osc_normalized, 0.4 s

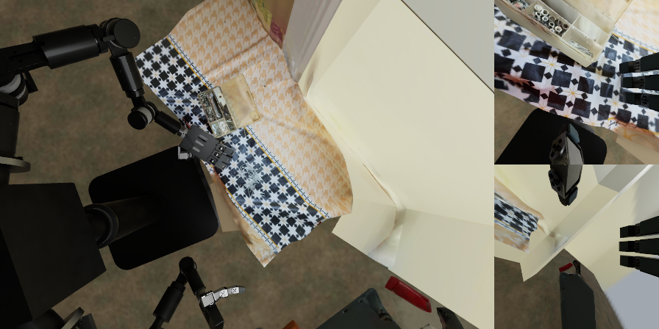R 344 -468 196, 92 0 -39, -1 100 -3, 114, tips -112 -40 144, -161 -174 131, -136 -196 131, -109 -214 123. L 385 132 24, -8 24 -97, 95 -27 -15, 114, tips -112 42 144, -158 169 120, -132 191 123, -106 212 122. Camera 519 -35 1200, 2 4 -100, 93 -37 0

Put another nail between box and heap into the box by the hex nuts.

[0.000, 0.000, 0.000, 0.000, 0.000, 0.000, -1.00, 0.000, 0.000, 0.000, 0.000, 0.000, 0.000, 0.000, 0.000, 0.000, 0.000, 0.000, 0.000, -0.033, -0.132, -0.003, 0.011, -0.003, 0.218, -1.00, 0.000, 0.000, 0.000, 0.000, 0.000, 0.000, 0.000, 0.000, 0.000, 0.000, 0.000, 0.000]
